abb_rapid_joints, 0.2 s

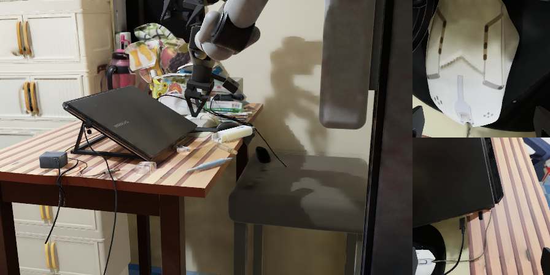R joints -16 84 -8 -91 49 -19 -79, 465 -352 302, 27 80 -53, 96 -17 22, 84. L joints -24 -18 -62 -68 -80 -18 -77, 380 -274 56, 18 -16 -97, -7 98 -17, 75. Camera 31 1043 307, 23 -94 -24, -97 -24 -1
T_ROB_R: MoveAbsJ [-15.9,83.6,-8.1,-91.4,49.1,-18.8,-78.6], vmax, fine, tool0;
T_ROB_R: g_MoveTo 84.4;
T_ROB_L: MoveAbsJ [-24.3,-18.5,-61.9,-68.2,-79.8,-18.3,-76.8], vmax, fine, tool0;
T_ROB_L: g_MoveTo 74.6;

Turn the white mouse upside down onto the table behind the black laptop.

T_ROB_R: MoveAbsJ [-16.1,83.6,-8.1,-91.3,48.9,-18.5,-78.6], vmax, fine, tool0;
T_ROB_R: g_MoveTo 84.0;
T_ROB_L: MoveAbsJ [-24.4,-18.8,-61.7,-68.3,-79.7,-18.7,-76.3], vmax, fine, tool0;
T_ROB_L: g_MoveTo 75.2;
